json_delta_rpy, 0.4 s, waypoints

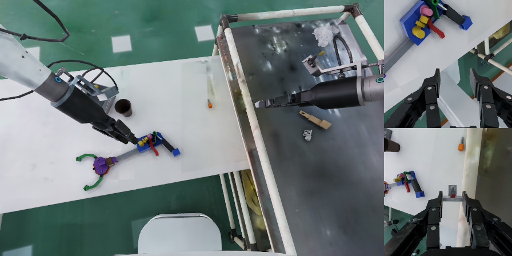R 405 -278 256, 22 58 -78, 20 -81 -55, 27. L 302 175 177, -28 -50 -82, -14 -83 54, 42. Camera 138 0 809, 32 -6 -95, -2 -100 5

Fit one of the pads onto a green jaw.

{"right": {"position": {"x": -28.3, "y": 110.5, "z": 20.0}, "rotation": {"roll": 20.5, "pitch": 14.2, "yaw": -7.4}, "grip": 0.00}, "left": {"position": {"x": 19.2, "y": -50.3, "z": 60.0}, "rotation": {"roll": -16.4, "pitch": 13.5, "yaw": 28.2}}}
